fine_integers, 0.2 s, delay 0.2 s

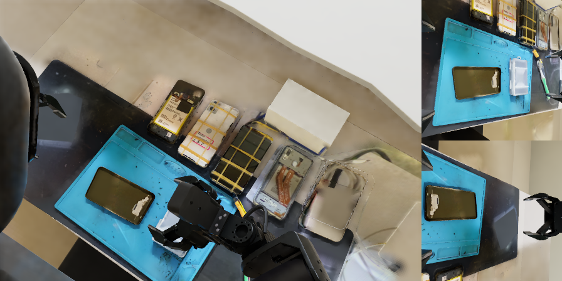R 201 -24 122, -4 82 -58, 100 5 0, 89. L 201 245 117, 3 -70 -71, -100 -4 0, 89. Camera 121 -172 872, 29 17 -94, 51 -86 0
20119,-2389,12181,-15980,-16787,-8304,8934,20096,24532,11683,18044,-17320,7452,8906

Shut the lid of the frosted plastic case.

done
